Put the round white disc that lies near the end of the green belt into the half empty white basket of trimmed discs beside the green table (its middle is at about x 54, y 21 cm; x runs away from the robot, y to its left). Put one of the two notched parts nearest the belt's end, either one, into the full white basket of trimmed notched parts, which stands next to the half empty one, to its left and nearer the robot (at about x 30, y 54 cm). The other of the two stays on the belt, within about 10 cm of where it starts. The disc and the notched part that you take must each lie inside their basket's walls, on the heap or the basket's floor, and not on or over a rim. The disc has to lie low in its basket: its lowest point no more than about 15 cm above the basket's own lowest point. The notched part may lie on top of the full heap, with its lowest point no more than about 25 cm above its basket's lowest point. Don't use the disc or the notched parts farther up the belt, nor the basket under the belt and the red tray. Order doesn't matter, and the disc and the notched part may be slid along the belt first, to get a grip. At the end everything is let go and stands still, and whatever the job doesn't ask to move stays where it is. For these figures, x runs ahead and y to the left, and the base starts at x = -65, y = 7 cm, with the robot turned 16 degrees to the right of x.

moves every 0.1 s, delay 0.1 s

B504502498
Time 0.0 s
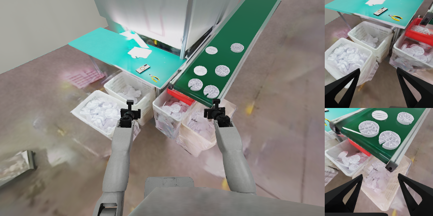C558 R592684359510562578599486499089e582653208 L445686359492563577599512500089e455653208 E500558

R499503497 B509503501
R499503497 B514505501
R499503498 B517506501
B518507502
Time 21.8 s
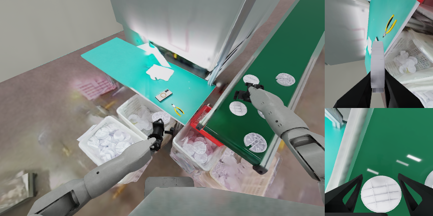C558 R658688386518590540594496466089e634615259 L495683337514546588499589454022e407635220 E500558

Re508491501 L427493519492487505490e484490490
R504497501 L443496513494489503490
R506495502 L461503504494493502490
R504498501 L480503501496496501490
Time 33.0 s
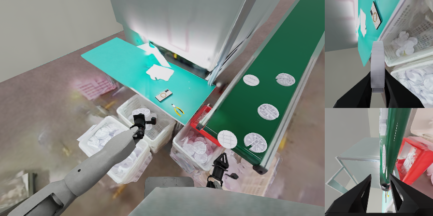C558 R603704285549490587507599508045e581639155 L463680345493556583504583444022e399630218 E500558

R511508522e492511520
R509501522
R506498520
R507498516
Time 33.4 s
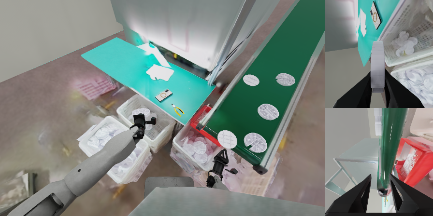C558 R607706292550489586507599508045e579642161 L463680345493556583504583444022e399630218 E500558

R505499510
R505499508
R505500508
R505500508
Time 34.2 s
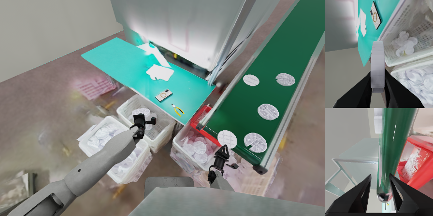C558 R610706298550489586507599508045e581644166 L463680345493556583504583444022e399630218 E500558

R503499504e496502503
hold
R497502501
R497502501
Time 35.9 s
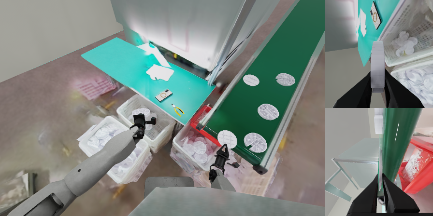C558 R612705300550489586508599508008e580645167 L463680345493556583504583444022e399630218 E500558

R500500499500500500495
R500500499500500500495
R500500500500500500495
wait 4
R500497499
R500496499
R498489498
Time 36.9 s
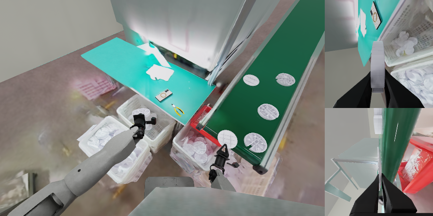C558 R612706300550489586507599508006e580645167 L463680345493556583504583444022e399630218 E500558

R496482498
R492471499497496500495
R489465501493493501495
R486453507490490501495
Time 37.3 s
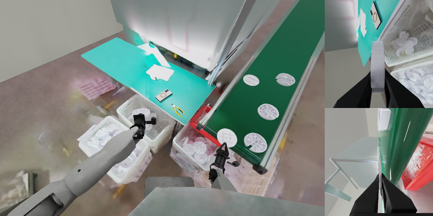C558 R608699301547494588505600504006e583642162 L463680345493556583504583444022e399630218 E500558

R485450512487488501495e539480476
R480453523487485501495e541486491
R475461530487485502495
R471472544487485502495
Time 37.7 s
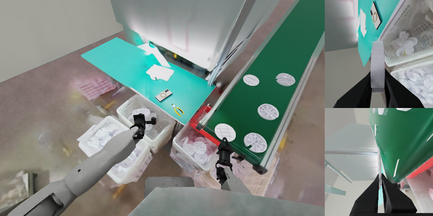C558 R601684306532515594502599483006e596636156 L463680345493556583504583444022e399630218 E500558

R471477554488486501495
R472480558490487501495e519517551
R483482541496492501495e507512534
R483486536495493502495
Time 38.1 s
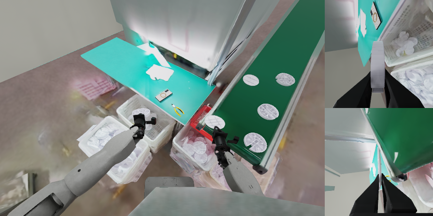C558 R589678325514533593504594466006e608639169 L463680345493556583504583444022e399630218 E500558

R486495523494494501495
R482495529492492501495
R491491528495495501495
R486489536494493502495e499509538
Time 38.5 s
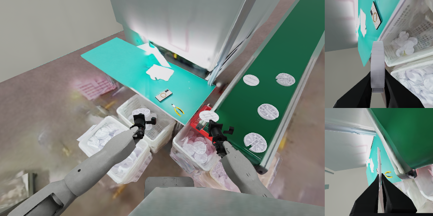C558 R582677335504543590506590457006e609643181 L463680345493556583504583444022e399630218 E500558

R487492528495494501495e497508531
R483494531493494502495
R485493527494495502495
R483491534494493502495
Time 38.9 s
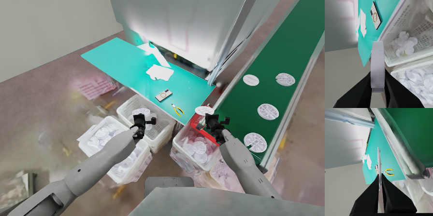C558 R576675345496552585508585448006e609645194 L463680345493556583504583444022e399630218 E500558

R487491530495494501495
R486491531494494502495
R485492531494494502495
R490494521496496501495
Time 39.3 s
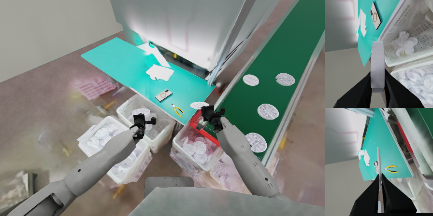C558 R570673356487560579512580441006e609646209 L463680345493556583504583444022e399630218 E500558

R496494510
R500496502
R500502498
R499502498e496502497
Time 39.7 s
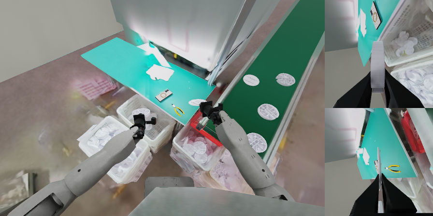C558 R569671361485561578513579440006e608646215 L463680345493556583504583444022e399630218 E500558

Re496502497
hold
hold
hold
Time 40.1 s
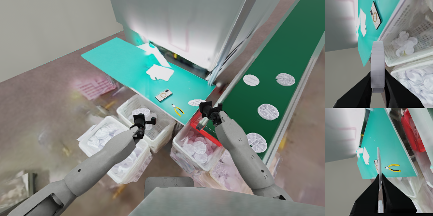C558 R568671361485561578512579440006e607647215 L463680345493556583504583444022e399630218 E500558

B502501506
B504502512
B505502517
B506503518
B506503519
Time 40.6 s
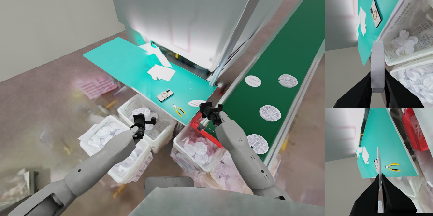C558 R568672360485562577512579440006e607647214 L463680345493556583504583444022e399630218 E500558

B507503519
B507503519
B507503518
B507503518
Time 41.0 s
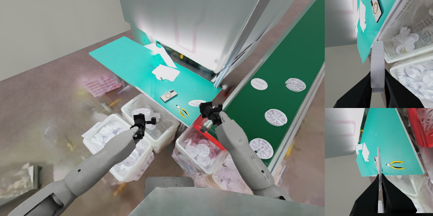C558 R568672360485562577512579440006e607647214 L463680345493556583504583444022e399630218 E500558

B507503518
B507503519
B507503519
B507503519
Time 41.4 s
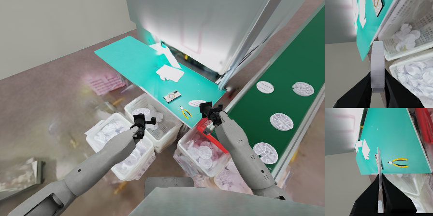C558 R568672360485562577512579440006e607647214 L463680345493556583504583444022e399630218 E500558

B507503519
B507503518
B507503518
B507502518
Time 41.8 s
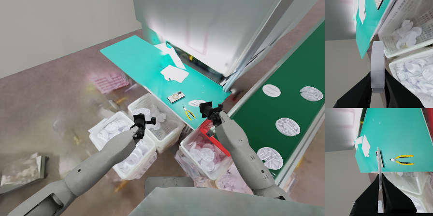C558 R568672360485562577512579440006e607647214 L463680345493556583504583444022e399630218 E500558

B507502518
B507502519
B507503519
B507503519
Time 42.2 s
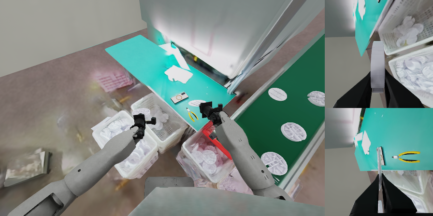C558 R568672360485562577512579440006e607647214 L463680345493556583504583444022e399630218 E500558

B507503519
B507503519
B508503518
B508503518
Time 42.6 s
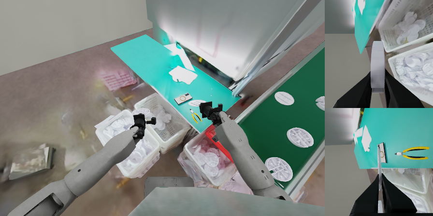C558 R568672360485562577512579440006e607647214 L463680345493556583504583444022e399630218 E500558

B508503518
B507503518
B507503519
B507502519
